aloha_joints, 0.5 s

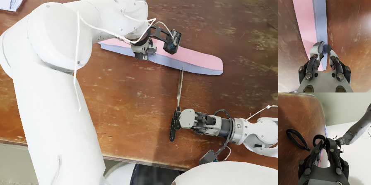R joints -14 -48 -37 -104 -115 35 -11, 250 56 106, 6 100 -5, 21 4 98, 10. L joints -20 -64 54 -72 29 -44 -2, 463 182 50, -4 -31 -95, -99 14 0, 8. Camera 115 221 850, 26 -4 -97, 13 -99 7
[-0.341, -1.115, 0.942, -1.265, 0.513, -0.761, -0.035, 0.07, -0.251, -0.846, -0.645, -1.821, -2.004, 0.614, -0.185, 0.08]

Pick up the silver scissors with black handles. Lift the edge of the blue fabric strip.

[-0.341, -1.115, 0.942, -1.265, 0.513, -0.761, -0.035, 0.00, -0.238, -0.786, -0.659, -1.820, -2.027, 0.657, -0.238, 0.00]
